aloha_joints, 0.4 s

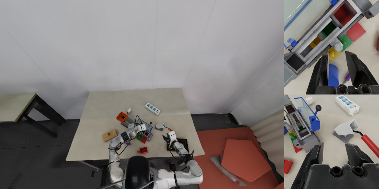R joints -53 -101 75 -18 96 -3 10, 313 -194 138, 74 45 -50, 46 -88 -12, 37. L joints -89 33 -68 16 -25 72 -57, 346 35 102, 17 -20 -97, -96 -27 -11, 27. Camera -47 -39 1093, 65 4 -76, 3 -100 -3
[-1.560, 0.576, -1.183, 0.274, -0.432, 1.250, -0.994, 0.33, -0.932, -1.770, 1.315, -0.322, 1.678, -0.050, 0.177, 0.46]

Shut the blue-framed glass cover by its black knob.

[-1.422, 0.757, -0.979, 0.023, -0.493, 1.340, -0.854, 0.35, -1.139, -1.430, 1.239, -0.019, 1.847, 0.284, 0.187, 0.46]
